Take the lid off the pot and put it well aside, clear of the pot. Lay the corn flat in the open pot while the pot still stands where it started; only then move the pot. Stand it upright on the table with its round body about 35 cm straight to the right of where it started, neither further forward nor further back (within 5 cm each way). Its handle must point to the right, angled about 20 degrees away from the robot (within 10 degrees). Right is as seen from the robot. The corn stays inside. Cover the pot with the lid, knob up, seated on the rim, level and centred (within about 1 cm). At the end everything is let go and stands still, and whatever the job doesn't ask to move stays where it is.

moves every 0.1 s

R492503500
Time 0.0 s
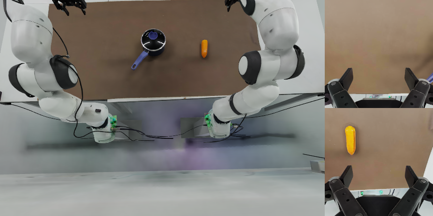C578 R601709433507599490600493504087e597648321 L381706423502600493600498505087e391649309

R484507500
R471512500501499501500
R461517500
R460518500502499501500
R457519499502499502500
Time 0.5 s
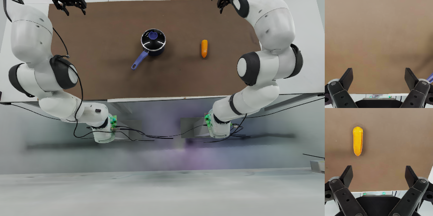C578 R591713433508599491599493507087e596648321 L381706423502600493600498505087e391649309

R456519498502499502500
R455519497502499503500
R453520497502498503500
R452520497502498504500
R452520497503498504500
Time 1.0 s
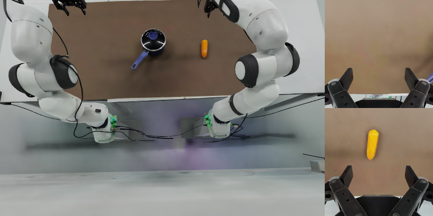C578 R574720433508599493599493511087e593648321 L381706423502600493600498505087e391649309

R452520497503498504500
R452520498502498504500
R452520498502499504500
R452520499502499504500
R452521499502499504500
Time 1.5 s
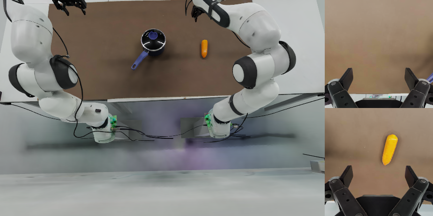C578 R559726432506600496599495515087e591648321 L381706423502600493600498505087e391649309

R452521499502498504500
R452521499502498504500
R452521499501499504500
R452521499501499504500
R453520500501499504500
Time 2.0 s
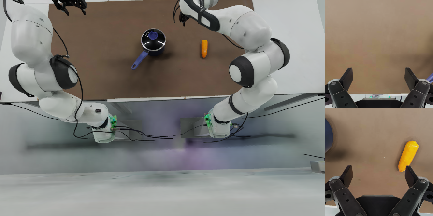C578 R542734431504600498598497519087e588649323 L381706423502600493600498505087e391649309

R457518500501499504500
R463515501501500503500
R469511501500501503500
R475508502
R479505503
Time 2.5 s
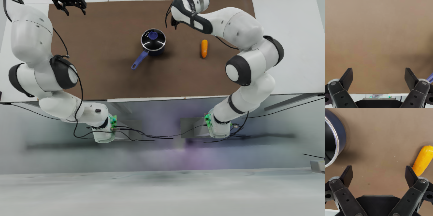C578 R529740430502600499598498521087e585651326 L381706423502600493600498505087e391649309

R481504504500501503500
R483503504
R483503504
R483503503
R483503503
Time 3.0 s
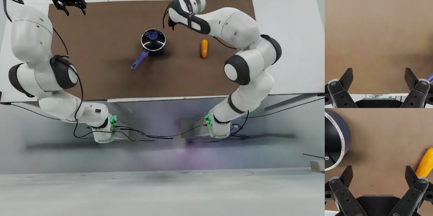C578 R525741430502600500598498522087e583652328 L381706423502600493600498505087e391649309

R484503503
R488502503
R490500503
R492499504
R493499503
R493499503
R493499503
R493499503
R493499503
R493500503
R493500503
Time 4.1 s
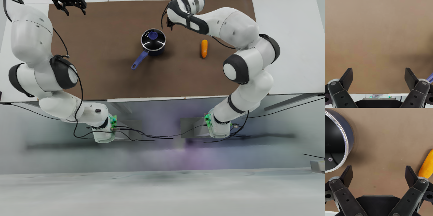C578 R523742430501600500598499522087e583652329 L381706423502600493600498505087e391649309

R494500502
R495500502
R495499501
R495499501
R495499501
R495499501
R495499501
R496500501
R497500501
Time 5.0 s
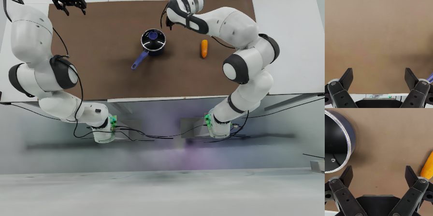C578 R522742430500600499598500521087e582652329 L381706423502600493600498505087e391649309

hold
hold
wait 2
R491501500
R481502499
R468503498
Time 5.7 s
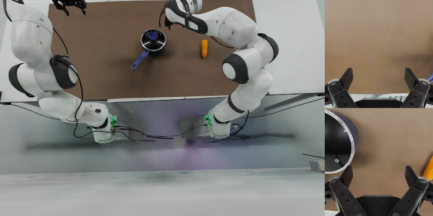C578 R519742430499600499598501520087e581653330 L381706423502600493600498505087e391649309

R458504497
R454505498
R453505498
R454505499
R455504499501499497500
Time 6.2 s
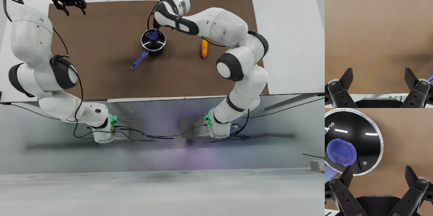C578 R500744427496600499598504520087e576657335 L381706423502600493600498505087e391649309

R468503500501499496500
R470507501501499496500
R471511502501499495500
R472514502502499495500
R476523503502498495500
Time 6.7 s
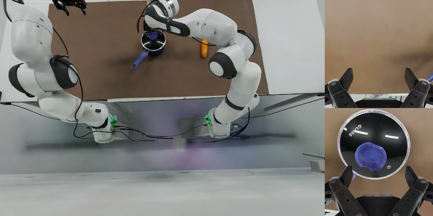C578 R486747425496600498598505520087e570662339 L381706423502600493600498505087e391649309

R481531503502498495500
R490532505502499495500
R497530506503499496500
R502519506503499496460
R504508506504499496460
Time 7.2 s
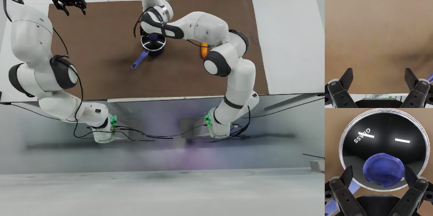C578 R481758424497600496598504520078e565666343 L381706423502600493600498505087e391649309

R505501505504498496460
R505498504504498496460
R504499503504498497460
R504498503504498497460
R504498503504498497460
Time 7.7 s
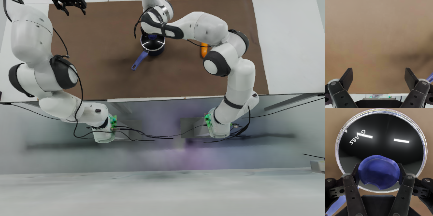C578 R481759425497600497598503520062e565666343 L381706423502600493600498505087e391649309

R504498503504498497490
R504498503504498497490
R504498503504498497490
R504499503503499497490
R504494502503499497490
R505489501
R506479501
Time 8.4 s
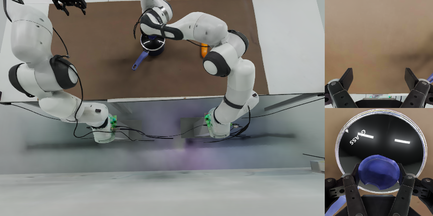C578 R481758425499600499598501522062e565666343 L381706423502600493600498505087e391649309

R506469500
R506462499
R506458498
R506467497
R506478496
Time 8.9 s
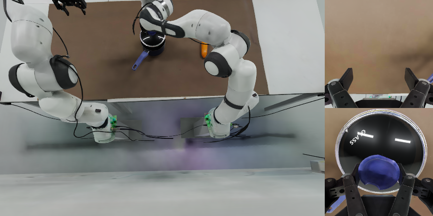C578 R481748427499600501598501521062e566665342 L381706423502600493600498505087e391649309

R505488495
R505493495
R505494494
R505494495
R504493495
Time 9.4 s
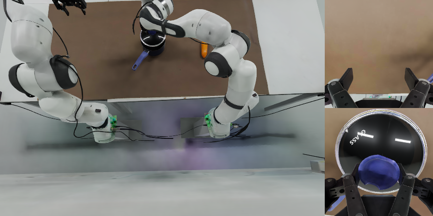C578 R482748426500600501598500521062e566665341 L381706423502600493600498505087e391649309

R503493496
R503493496
R503493496
R503493496
R503493496
R503493496
R503493497
R502495498
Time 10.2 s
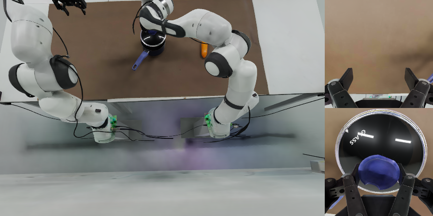C578 R482746426500600500598500521062e566664341 L381706423502600493600498505087e391649309

R501498499
hold
hold
hold
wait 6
R507502493
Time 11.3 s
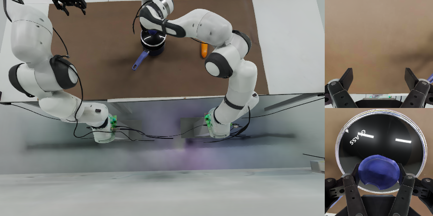C578 R483746425501600500598499521062e567664340 L381706423502600493600498505087e391649309

R514503487499501501490
R524502478499502501490
R533500470500503502490
R538498464500504503490
R542497461501504503490
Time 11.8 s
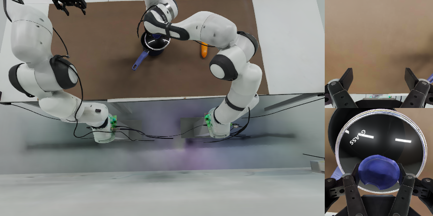C578 R491748419502600499598498520062e571659335 L381706423502600493600498505087e391649309

R543497459501505503490
R543498458501505502490
R534498466501504502490
R533500467501504503490
R533501468501505503490
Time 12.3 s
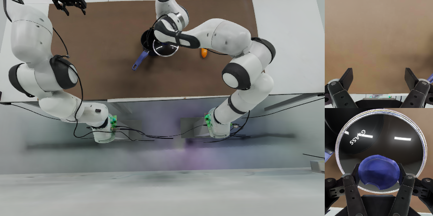C578 R503749409503600499599497516062e579651324 L381706423502600493600498505087e391649309

R537502466501505503490
R530501472501505503490
R531502471501505503490
R531504470502505503490
R535508467502505503490
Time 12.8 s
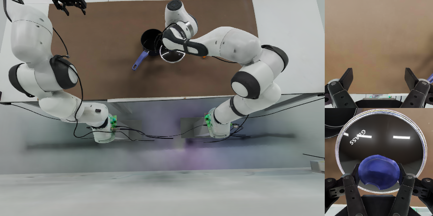C578 R515752398503600498599497511062e586647313 L381706423502600493600498505087e391649309

R529506473502504503490
R530508472502504503490
R530509472502504503490
R533513470502504503490
R527510476502504503490
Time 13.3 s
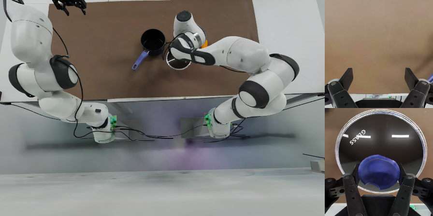C578 R526758389503600498600497507062e592645303 L381706423502600493600498505087e391649309

R527513477502503503490
R527516477503502503490
R528520477503502503490
R523516481502501503490
R519517486502501503490
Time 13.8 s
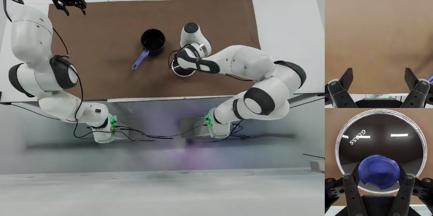C578 R536767381503600498600497504062e596645297 L381706423502600493600498505087e391649309

R513516491502500503490
R510516495503500503490
R508514497502500503490
R507511498502499503490
R505509500502499503490
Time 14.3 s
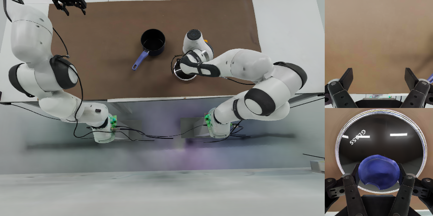C578 R539773378503600499600498503062e596645297 L381706423502600493600498505087e391649309

R503508502502499503490
R501508504501499503490
R500508504
R500509505
R499509506
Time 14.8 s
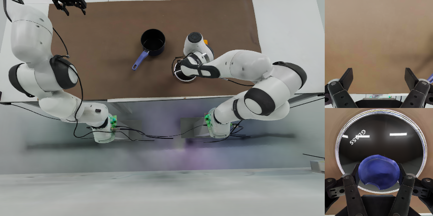C578 R540776377502600500600498503062e596645297 L381706423502600493600498505087e391649309

R499507506
R499504506
R499502506
R499501506
R499501506
R499501506
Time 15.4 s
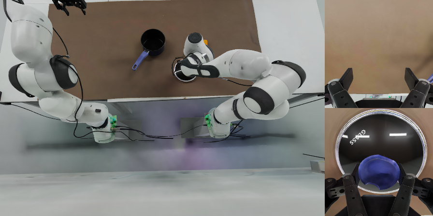C578 R540777378501600499600499503062e596645298 L381706423502600493600498505087e391649309

R499501505
R499501503
R498501501
R498500500
R498500499
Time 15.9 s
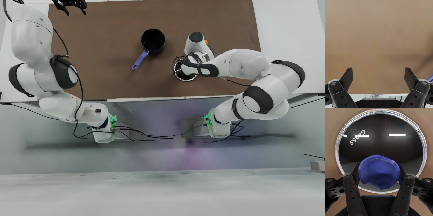C578 R540778379500600500600500504062e595645298 L381706423502600493600498505087e391649309

R498500499
R498500499
R498500499
R498500499
R498500499
R498500499
R498500499500500500525
R498500499500500500525
R499500500500500500525
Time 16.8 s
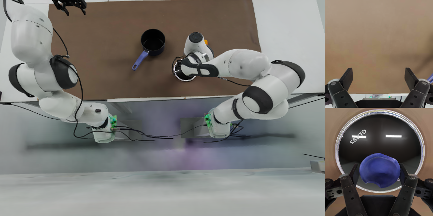C578 R539778379500600500600500505075e595645298 L381706423502600493600498505087e391649309

R500500500500501500519
R501500500500501499505
hold
hold
R502500500
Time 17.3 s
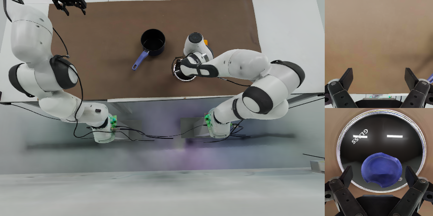C578 R539778378499600500600501505087e595645298 L381706423502600493600498505087e391649309

R503500501
R503500501
R503500501
R503500501
R503490501
R503481501
R509463507
R517448513500501500500
R528453522500502500500
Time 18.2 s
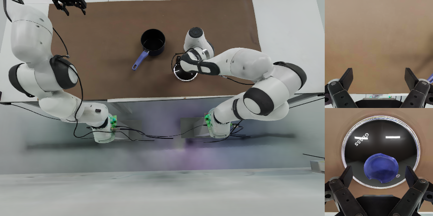C578 R539770382500600499600500502087e596645296 L381706423502600493600498505087e391649309

R536464528501502500500
R540479530
R533490522
R532496523500499498500
R532499526499500497500
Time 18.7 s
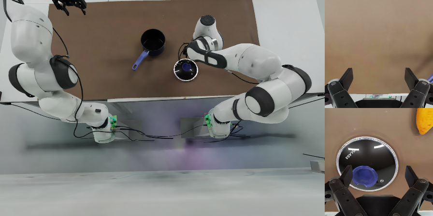C578 R550763392498600501600502497087e598645295 L381706423502600493600498505087e391649309

R536501532
R530502527499499497500
R531504530499499497500
R532504531499500497500
R535504535499500498500
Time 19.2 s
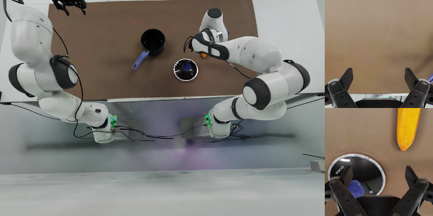C578 R558763401498600501600502494087e597645300 L381706423502600493600498505087e391649309

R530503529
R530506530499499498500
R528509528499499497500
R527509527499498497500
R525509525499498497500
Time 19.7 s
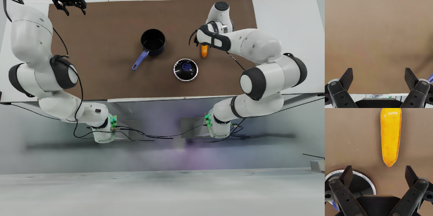C578 R568764413498600500599502490087e596646309 L381706423502600493600498505087e391649309

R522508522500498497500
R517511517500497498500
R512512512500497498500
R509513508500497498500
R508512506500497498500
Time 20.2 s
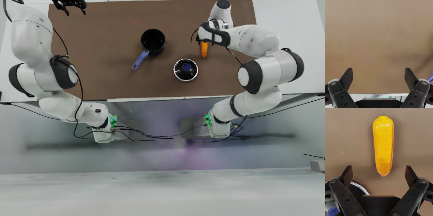C578 R572768417498600499599502489087e595646314 L381706423502600493600498505087e391649309

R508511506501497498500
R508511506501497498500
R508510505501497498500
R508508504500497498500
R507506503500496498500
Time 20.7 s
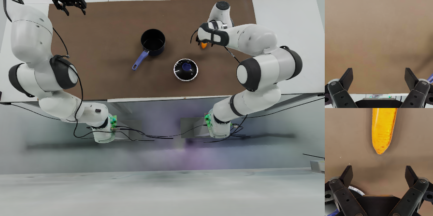C578 R572771418498600499599502489087e594647317 L381706423502600493600498505087e391649309

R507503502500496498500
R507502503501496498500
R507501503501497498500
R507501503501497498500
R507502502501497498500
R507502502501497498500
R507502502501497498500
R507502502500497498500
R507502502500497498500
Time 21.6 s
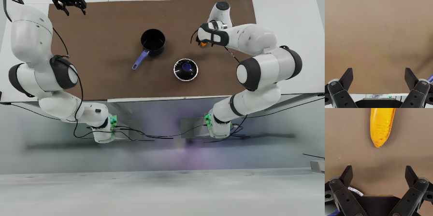C578 R572771419499600500599501490087e594647317 L381706423502600493600498505087e391649309

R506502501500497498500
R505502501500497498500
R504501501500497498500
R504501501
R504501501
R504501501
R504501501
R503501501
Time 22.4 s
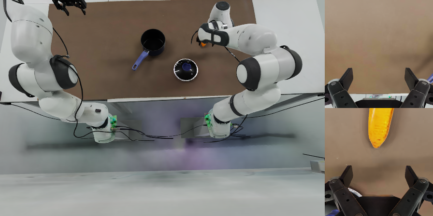C578 R574771419500600500600500491087e594647317 L381706423502600493600498505087e391649309

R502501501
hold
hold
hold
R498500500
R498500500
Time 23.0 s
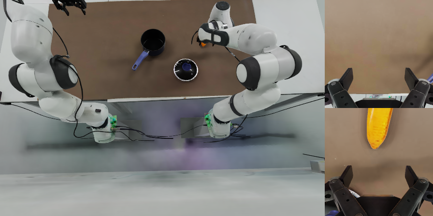C578 R574772419500600500600500492087e594647318 L381706423502600493600498505087e391649309

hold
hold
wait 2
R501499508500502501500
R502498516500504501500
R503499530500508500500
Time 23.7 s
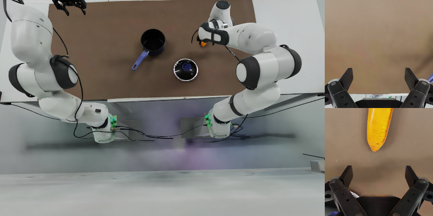C578 R574771422500600501600500492087e594648319 L381706423502600493600498505087e391649309

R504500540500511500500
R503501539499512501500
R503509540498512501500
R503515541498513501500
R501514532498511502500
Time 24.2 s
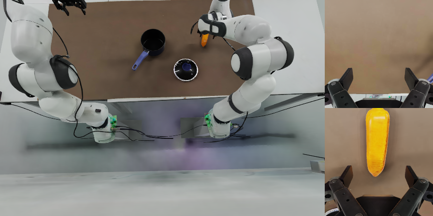C578 R576773436502600502598499481087e592651330 L381706423502600493600498505087e391649309

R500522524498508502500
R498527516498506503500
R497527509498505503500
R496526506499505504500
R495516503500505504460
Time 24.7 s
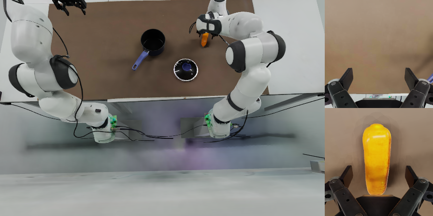C578 R577783441503600500598497479087e589656339 L381706423502600493600498505087e391649309

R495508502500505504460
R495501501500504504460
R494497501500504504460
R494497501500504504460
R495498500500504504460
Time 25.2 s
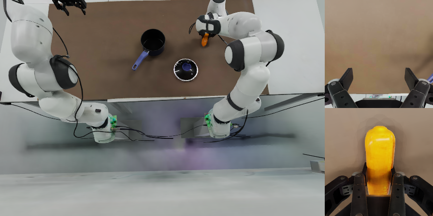C578 R577784442503600500598497479036e589657341 L381706423502600493600498505087e391649309

R495498499500504504463
R495499499500504504463
R495499499500504504463
R495499499500504504490
R495499499500504504490
R495499499500504504490
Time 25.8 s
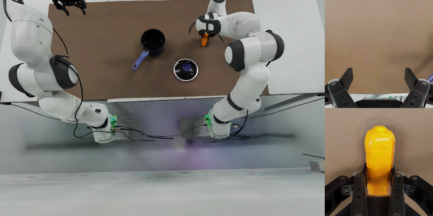C578 R577784442503600500597497478036e589657341 L381706423502600493600498505087e391649309

R496499499500504503490
R496494499500502502490
R497489499
R496478499
R497469497
